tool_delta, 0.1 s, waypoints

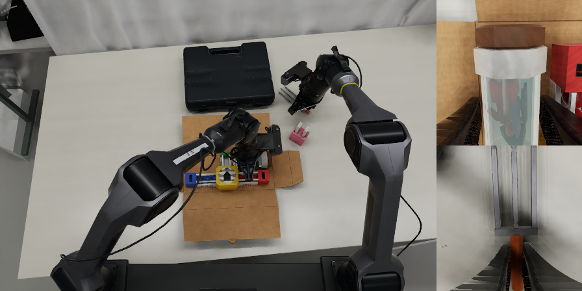R 245 853 497, -8 99 9, 76 0 65, 9. L 71 842 315, 12 99 0, 5 -1 -100, 48. Camera 868, -2 92 39, 100 2 0

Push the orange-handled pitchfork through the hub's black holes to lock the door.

R502498476500500500491 L496502455499502490499
